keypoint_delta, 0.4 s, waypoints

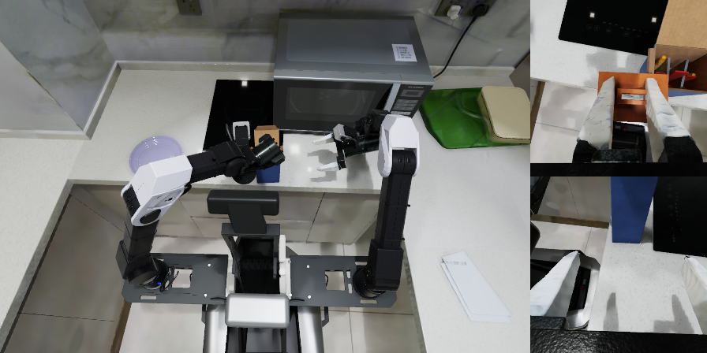R 158 761 512, -94 35 -3, -3 0 100, 97. L -72 685 457, -7 71 70, 100 1 9, 29. Camera 888, -2 87 49, 100 2 0

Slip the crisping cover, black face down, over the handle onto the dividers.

R500500500500500496500500505 L540498495495499499517500503
